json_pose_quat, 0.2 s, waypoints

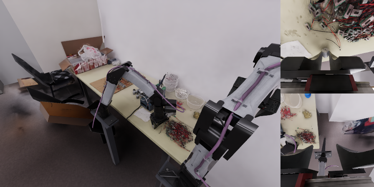R 279 -358 318, 51 0 -86, -2 -100 -1, 87. L 169 -19 17, 15 -5 -99, -41 -91 -1, 23. Camera -263 -290 647, 59 55 -59, 68 -73 0
{"right": {"position": [0.279, -0.358, 0.318], "rotation": [0.003, -0.965, 0.013, -0.263], "gripper": 0.087}, "left": {"position": [0.169, -0.019, 0.017], "rotation": [0.011, 0.974, -0.212, 0.077], "gripper": 0.023}}

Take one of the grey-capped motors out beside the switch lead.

{"left": {"position": [0.169, -0.019, 0.016], "rotation": [0.009, 0.974, -0.212, 0.077], "gripper": 0.038}}
